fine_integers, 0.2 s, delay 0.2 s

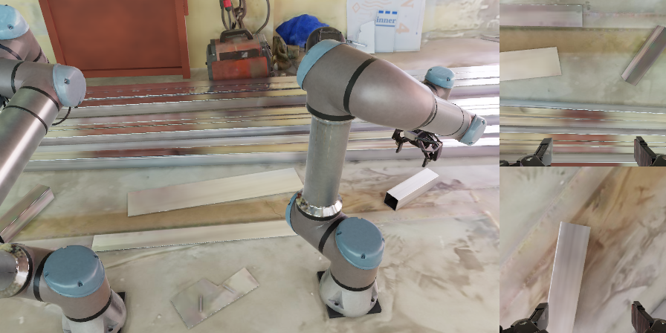R 371 -635 139, 9 -2 -100, 79 61 6, 88. L 373 387 415, 46 1 -89, 0 100 1, 87. Camera -624 13 1000, 76 -9 -64, -12 -99 0
37131,-63451,13947,13404,27409,291,8760,37282,38726,41483,27,26595,143,8740

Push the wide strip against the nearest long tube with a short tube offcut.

34407,-65842,7107,16274,26894,37,8760,37283,38726,41484,27,26595,143,8741
